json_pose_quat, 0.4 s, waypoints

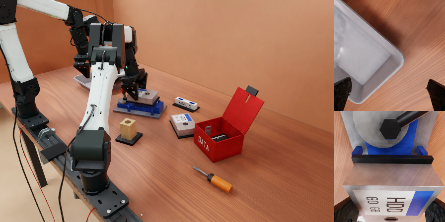R 376 49 78, 14 -20 -97, 88 48 3, 74. L 301 290 137, 21 4 -98, -77 -61 -19, 90. Camera -183 -695 521, 60 62 -50, 72 -70 0
{"right": {"position": [0.376, 0.049, 0.078], "rotation": [0.113, 0.509, 0.852, -0.049], "gripper": 0.074}, "left": {"position": [0.301, 0.290, 0.137], "rotation": [0.063, -0.893, 0.437, -0.085], "gripper": 0.090}}

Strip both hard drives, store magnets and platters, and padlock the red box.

{"right": {"position": [0.377, 0.047, 0.074], "rotation": [0.123, 0.511, 0.849, -0.060], "gripper": 0.032}, "left": {"position": [0.299, 0.289, 0.135], "rotation": [0.060, -0.893, 0.437, -0.084], "gripper": 0.091}}
